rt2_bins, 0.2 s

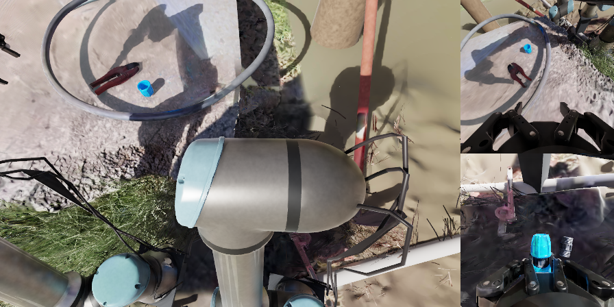R 308 -67 69, -28 -11 -95, -40 92 1, 40. L 471 681 561, 14 -32 -94, -99 -2 -14, 88. Camera 100 -105 1033, 39 18 -90, 20 -97 -11

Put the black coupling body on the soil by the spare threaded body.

0 127 128 115 128 128 128 255 128 128 128 128 128 128 0
